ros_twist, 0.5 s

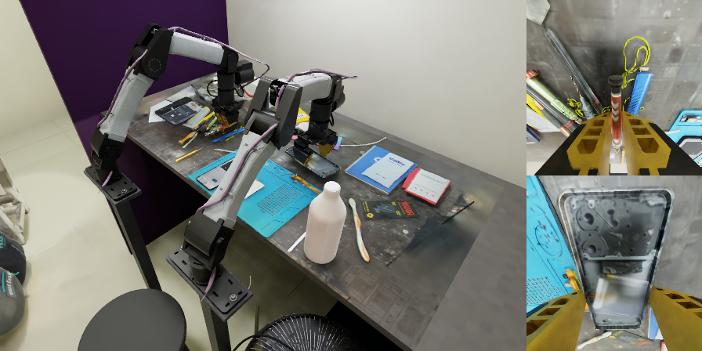R 468 -167 46, -5 -2 -100, 99 -13 -5, 76. L 426 188 38, -5 1 -100, 4 -100 -1, 12. Camera -199 -588 621, 56 53 -64, 69 -72 1

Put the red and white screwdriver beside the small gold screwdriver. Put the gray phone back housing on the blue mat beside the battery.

right_twist: {linear: {x: -0.108, y: -0.009, z: -0.005}, angular: {x: -0.01, y: 0.00, z: -0.68}}
right_gripper: {position: 0.065}
left_twist: {linear: {x: -0.131, y: -0.036, z: -0.009}, angular: {x: 0.00, y: 0.00, z: -0.02}}
left_gripper: {position: 0.000}
